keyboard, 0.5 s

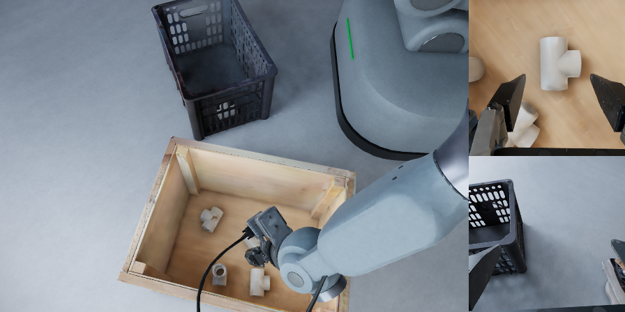R 70 464 1042, -80 57 -16, -21 -2 98, 101. L 47 786 160, -21 94 27, 80 1 60, 62. Camera 862, -2 89 46, 100 2 0

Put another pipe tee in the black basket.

L> a2 f13 w4
